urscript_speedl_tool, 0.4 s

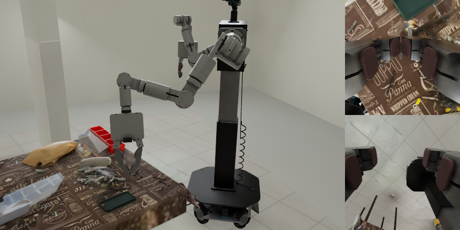R 121 661 2723, 0 100 -2, 98 0 -22, 101. L -200 807 1417, 7 91 -40, -100 5 -7, 16. Base. Head 53 44. Camera 864, 0 34 94, 100 0 0

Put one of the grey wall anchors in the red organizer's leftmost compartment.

speedl(in_tool([0.001, 0.000, 0.000, 0.00, 0.00, 0.00]), a=5) # right
rq_move(0) # right
speedl(in_tool([-0.478, 0.206, -0.256, -0.62, -0.06, 1.48]), a=5) # left
rq_move(215) # left
set_base([0.001, -0.001, -0.002])
set_head([0.00, 0.00])
